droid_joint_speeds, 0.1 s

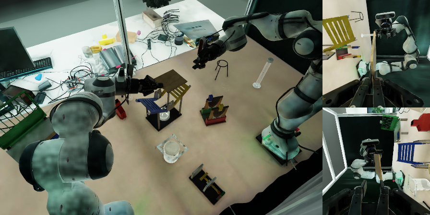R joints -11 8 17 -124 83 86 -42, 463 -199 410, -22 98 0, 0 0 -100, 35. L joints -11 5 -17 -120 -84 106 34, 417 46 412, -31 -93 -20, -7 -19 98, 5. Camera -189 381 1154, 52 -29 -80, -49 -87 0

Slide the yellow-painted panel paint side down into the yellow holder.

[0.00, 0.00, 0.00, 0.00, 0.00, 0.00, 0.00, 0.59, 0.00, 0.13, -0.06, 0.01, -0.24, -0.06, 0.15, 1.00]
